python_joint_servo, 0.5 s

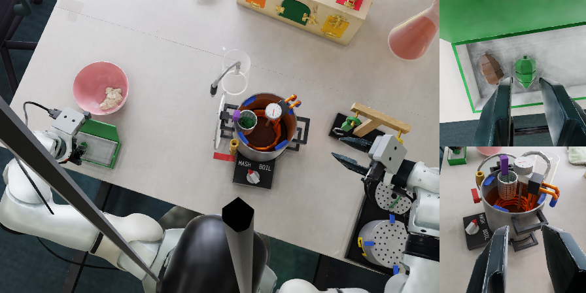R joints -69 -79 53 16 66 7 74, 306 -137 211, 13 90 -42, 99 -14 0, 26. L joints -39 118 -85 3 -88 23 -29, 123 402 33, 21 -2 -98, -4 -100 1, 23. Camera 87 24 936, 18 7 -98, 38 -92 0
right.servo_j([-1.201, -1.384, 0.917, 0.271, 1.144, 0.122, 1.287])
right.gripper.move(0.026)
left.servo_j([-0.680, 2.063, -1.477, 0.056, -1.537, 0.409, -0.513])
left.gripper.move(0.023)

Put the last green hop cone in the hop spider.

left.servo_j([-0.671, 1.999, -1.494, 0.092, -1.550, 0.383, -0.484])
